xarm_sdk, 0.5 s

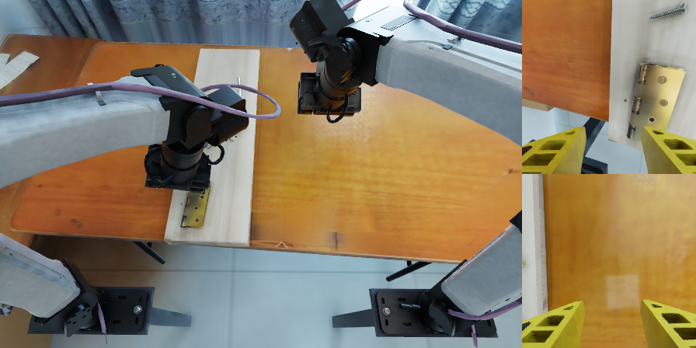R 359 -114 163, 43 -1 -91, -3 -100 0, 44. L 210 161 117, 8 31 -95, 1 -95 -31, 43. Camera -32 -1 620, 46 1 -89, 1 -100 0
right.set_servo_cartesian([358.9, -114.4, 163.0, -179.8, -25.2, -1.6])
right.set_gripper_position(396)
left.set_servo_cartesian([210.3, 161.1, 117.3, -161.6, -4.6, -0.9])
left.set_gripper_position(387)

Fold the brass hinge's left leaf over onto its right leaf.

right.set_servo_cartesian([359.0, -114.3, 162.4, -179.9, -25.1, -1.6])
right.set_gripper_position(392)
left.set_servo_cartesian([221.5, 222.5, 152.9, -174.8, -10.0, -1.4])
left.set_gripper_position(395)
